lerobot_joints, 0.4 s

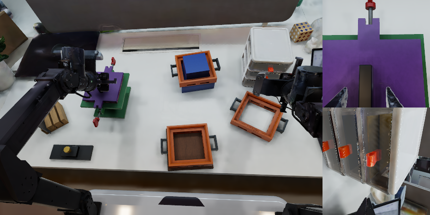R joints 1 80 48 2 7 -85, 424 -323 156, 84 -11 -53, 52 -7 85, 0. L joints -1 89 72 -35 0 2, 419 304 148, 57 -3 -82, -4 -100 1, 36. Camera -11 -9 742, 48 12 -87, 6 -99 -11
{"right_j1.pos": 0.6, "right_j2.pos": 80.0, "right_j3.pos": 47.7, "right_j4.pos": 1.7, "right_j5.pos": 6.9, "right_j6.pos": -85.4, "right_grip.pos": 0, "left_j1.pos": -1.1, "left_j2.pos": 89.4, "left_j3.pos": 72.1, "left_j4.pos": -35.3, "left_j5.pos": 0.5, "left_j6.pos": 2.0, "left_grip.pos": 41}

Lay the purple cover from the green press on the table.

{"right_j1.pos": 0.6, "right_j2.pos": 79.9, "right_j3.pos": 47.7, "right_j4.pos": 1.7, "right_j5.pos": 6.9, "right_j6.pos": -85.4, "right_grip.pos": 0, "left_j1.pos": -1.1, "left_j2.pos": 90.0, "left_j3.pos": 72.0, "left_j4.pos": -34.8, "left_j5.pos": 0.5, "left_j6.pos": 2.0, "left_grip.pos": 41}
